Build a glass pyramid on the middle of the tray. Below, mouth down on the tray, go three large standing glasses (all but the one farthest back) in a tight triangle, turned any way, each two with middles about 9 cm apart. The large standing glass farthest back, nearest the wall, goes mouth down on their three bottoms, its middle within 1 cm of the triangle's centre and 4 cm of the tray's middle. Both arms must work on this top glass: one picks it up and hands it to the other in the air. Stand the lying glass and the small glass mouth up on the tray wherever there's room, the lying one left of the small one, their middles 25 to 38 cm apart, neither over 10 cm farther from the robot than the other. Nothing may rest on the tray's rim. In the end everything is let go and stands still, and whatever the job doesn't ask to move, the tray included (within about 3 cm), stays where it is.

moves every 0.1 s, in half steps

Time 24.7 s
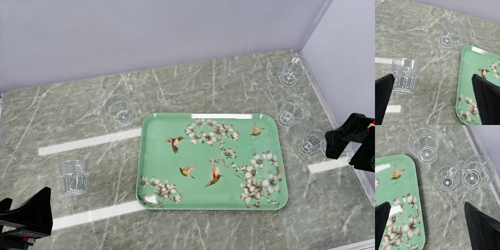C565 R590617298511549586599506484086 L428612266489519597594469517087

R511510506502516502500 L502500513502502502500
R520518510504532503500 L506502523503504507500
R529552520505558505500 L515514552502510511500
R529574532507578505500 L520520575501516516500
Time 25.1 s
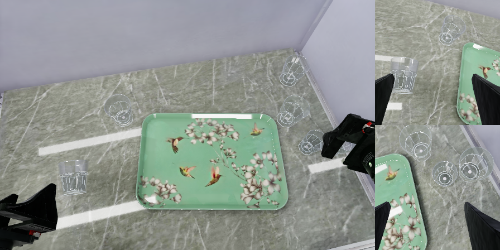C565 R591624298520552583596507472086 L429615269491523597594471515087

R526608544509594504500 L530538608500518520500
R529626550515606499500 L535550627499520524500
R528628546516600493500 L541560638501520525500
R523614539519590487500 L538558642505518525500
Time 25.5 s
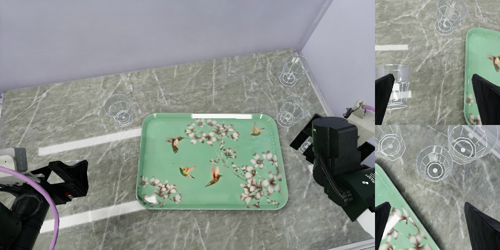C565 R591649303550559564578501438086 L436632288500536593598480508087

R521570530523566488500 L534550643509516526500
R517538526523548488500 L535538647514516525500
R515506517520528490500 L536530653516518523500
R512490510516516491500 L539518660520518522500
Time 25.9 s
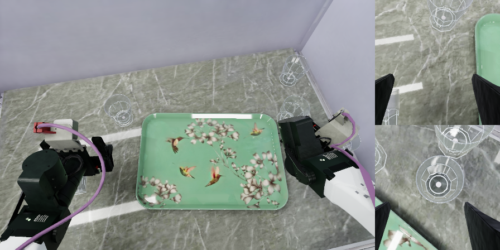C565 R592660306564555553564500423086 L441652306505545589600490500087

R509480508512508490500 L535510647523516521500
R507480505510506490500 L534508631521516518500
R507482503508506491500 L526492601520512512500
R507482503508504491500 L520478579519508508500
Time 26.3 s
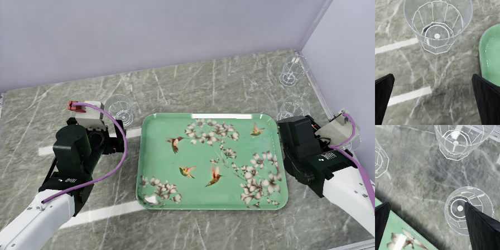C565 R592659306565553554563502422086 L446662322507546589600498493087

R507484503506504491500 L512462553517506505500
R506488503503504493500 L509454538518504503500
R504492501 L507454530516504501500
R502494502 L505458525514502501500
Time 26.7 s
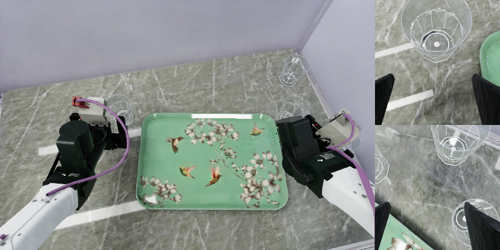C565 R593658307568550554561502421086 L446662325508544589600499492087

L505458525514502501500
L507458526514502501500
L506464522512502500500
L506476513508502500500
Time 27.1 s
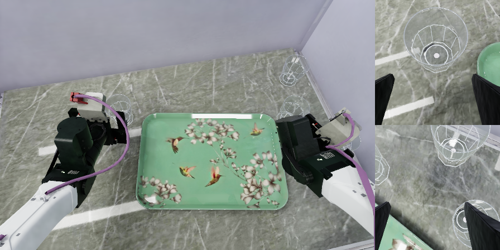C565 R593657307568549554561502421086 L447658328508540591600500491087

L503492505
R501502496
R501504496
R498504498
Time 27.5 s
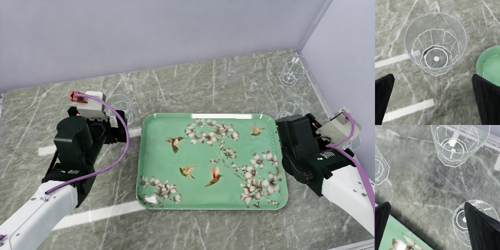C565 R593657307569549553561501421086 L447657328508539592600500491087

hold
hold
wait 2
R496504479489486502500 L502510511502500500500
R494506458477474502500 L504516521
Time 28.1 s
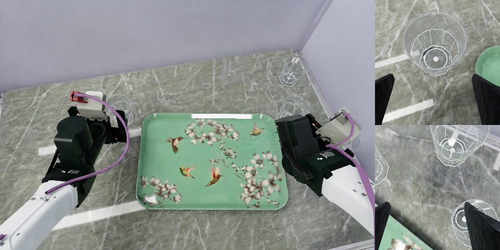C565 R593657306568550554562500421086 L447657329509538592600500491087

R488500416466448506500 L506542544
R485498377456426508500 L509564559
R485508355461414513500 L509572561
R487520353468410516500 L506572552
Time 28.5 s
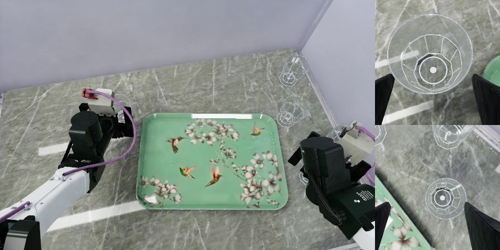C565 R591652291548558566582498442086 L448669336509540591599500490087

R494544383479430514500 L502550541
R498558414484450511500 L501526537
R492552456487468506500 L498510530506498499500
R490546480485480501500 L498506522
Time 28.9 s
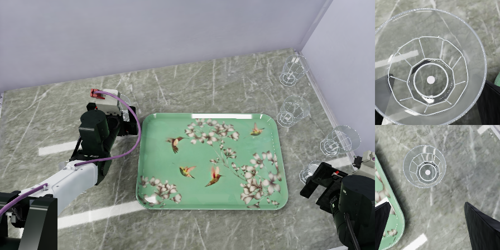C565 R593655279532562572591502459086 L449675341509539591599500490087

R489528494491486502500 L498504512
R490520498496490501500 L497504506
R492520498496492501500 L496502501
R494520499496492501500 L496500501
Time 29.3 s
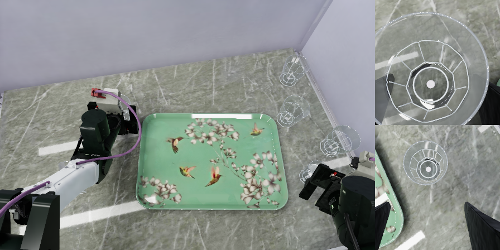C565 R593656278530563571592501461086 L449676342510539592599500490087

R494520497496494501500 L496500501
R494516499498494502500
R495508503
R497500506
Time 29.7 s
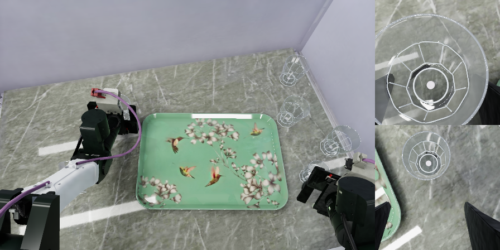C565 R592659277528566570593500464086 L449675343510538592599500490087

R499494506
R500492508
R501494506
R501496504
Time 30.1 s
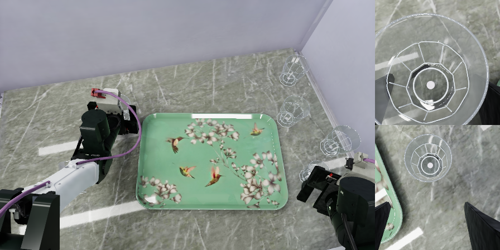C565 R592659278527565571593501464086 L449676343510538592599500490087

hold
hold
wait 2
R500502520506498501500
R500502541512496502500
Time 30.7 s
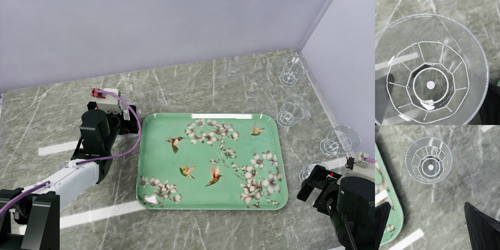C565 R592658279527564572593502464086 L449676343510538592599500490087

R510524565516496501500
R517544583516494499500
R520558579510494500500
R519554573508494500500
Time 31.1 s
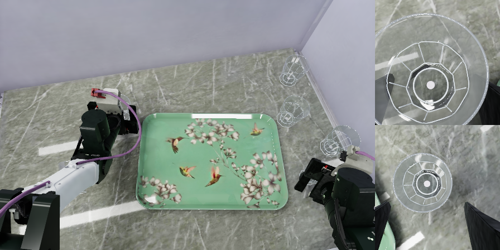C565 R596669286529565571592501462086 L449676343510538592599500490087

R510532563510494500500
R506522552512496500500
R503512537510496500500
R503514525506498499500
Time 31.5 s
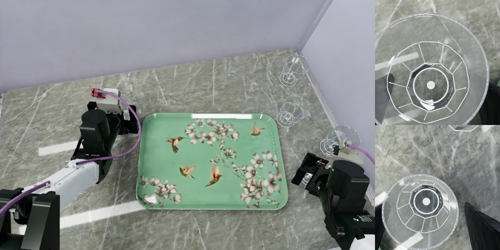C565 R598676291528565571593501463086 L449676343509538592599500490087

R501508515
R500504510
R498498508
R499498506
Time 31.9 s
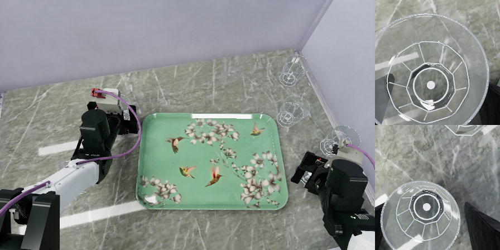C565 R598676293528564572593501463086 L449676343509538592599500490087

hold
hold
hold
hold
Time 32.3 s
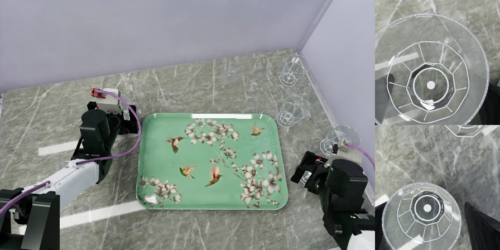C565 R598676293528563572593501463086 L449676343509538592599500490087

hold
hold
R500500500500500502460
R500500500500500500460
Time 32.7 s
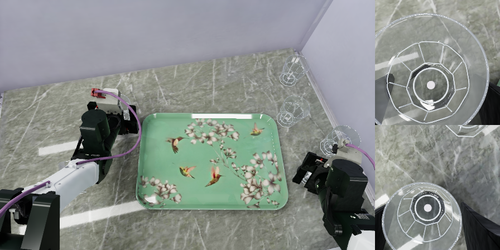C565 R598677293527564572593501463069 L449676343509538592599500490087

R500500500500500500460
R500500500498500500460
R500500500498500500460
R500500500500500500460
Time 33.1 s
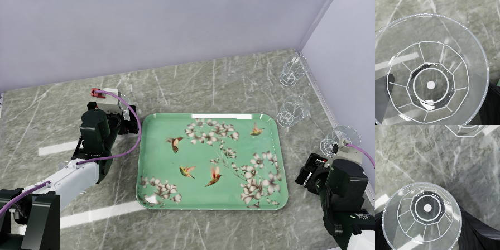C565 R598677293527564572593501463061 L449676343509538592599500490087

R499498494496500501490
R498494489494500501490
R498480489492500500490
R498464487492498500490
R481444504496488499490
R465424524502478500490
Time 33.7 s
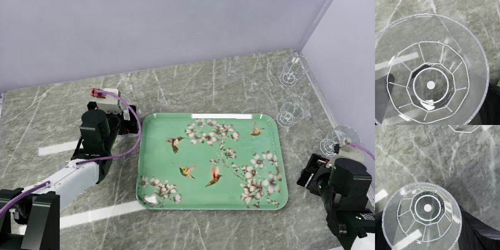C565 R598673292526566570594500465061 L449676343509538592599500490087

R421414552508456500490
R383412569511436498490
R346428581513420498490
R333444584510416500490
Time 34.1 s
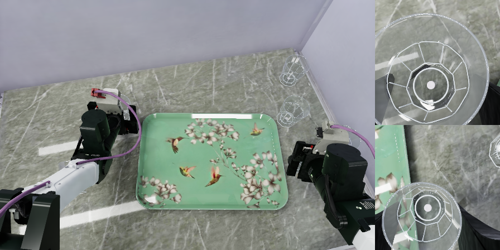C565 R582664301505564577600500493061 L449676343509538592599500490087

R351476575507426503490
R368490573511436506490
R415502551511460506490
R447508535509476506490
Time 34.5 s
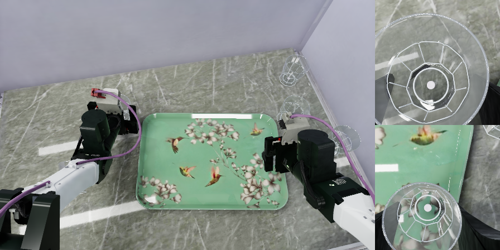C565 R566670307484568572598501521061 L449676343509538592599500490087

R468488529513488507490
R477478524513492505490
R482478517511494504490
R483480513509494504490
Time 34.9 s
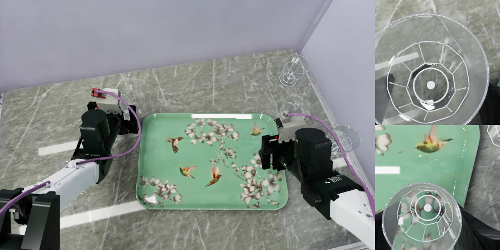C565 R565670309482566573597502523061 L449676343509538592599500490087

R484482511507496503490
R486484510507496503490
R486484508506496503490
R491486506506498503490
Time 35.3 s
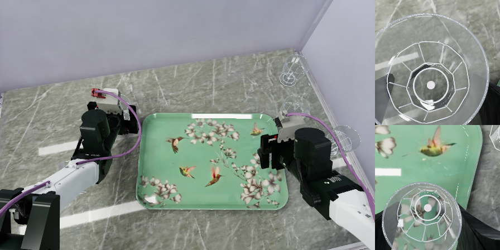C565 R563669309480564574597502524061 L449676343509538592599500490087

R495490505
R497490506
R499492504
R500494502
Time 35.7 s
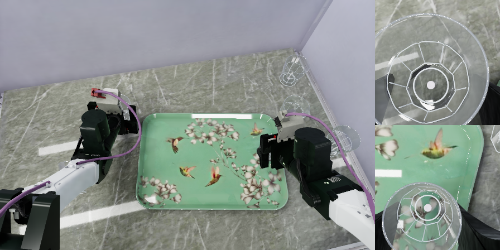C565 R563668310480563574597502525061 L449676343509538592599500490087

R500494502
R500494502
R500494502
R500494502
R500496502
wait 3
R499506504
R499514506502500500490
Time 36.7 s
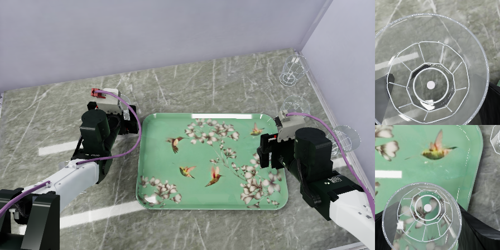C565 R563668310479563575597502525061 L449676343509538592599500490087

R499526506
R500538502
R503550493
R505556483492500498490
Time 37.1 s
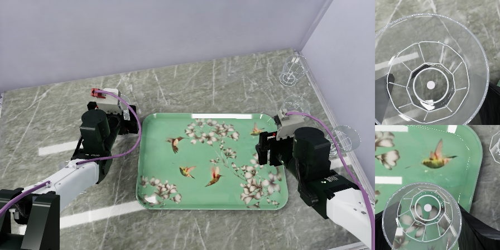C565 R562669312479560577597502525061 L449676343509538592599500490087

R506552481491500496490
R505548483491500496490
R505542483491500496490
R506540481490500498490
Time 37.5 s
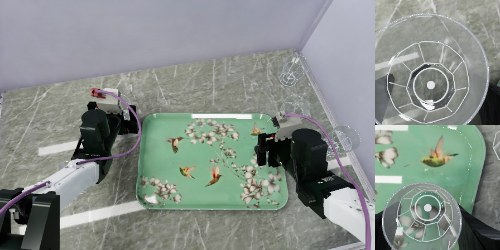C565 R562671312479560577597502525061 L449676343509538592599500490087

R508536479490500498490
R508536479490500498490
R508536479490500498490
R508536479490500498490
